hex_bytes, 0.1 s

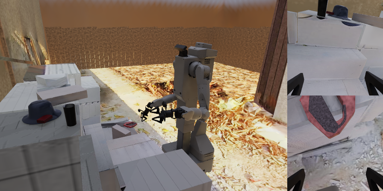R -22 1098 2135, -50 86 -6, -11 1 99, 89. L 64 622 1273, -99 1 -16, -16 -19 97, 89. Base. Camera 1193, 0 34 94, 100 0 0

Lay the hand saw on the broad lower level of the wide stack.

80080080080080080001F80080080080080080003083A7ED7FE
